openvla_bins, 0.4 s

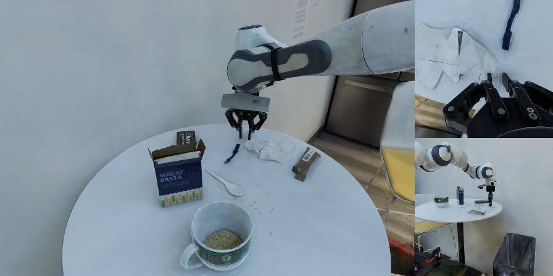R 128 -10 884, 4 84 54, -95 -13 27, 23. Camera 508, -3 -83 -55

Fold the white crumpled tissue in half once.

128 128 128 128 128 128 70
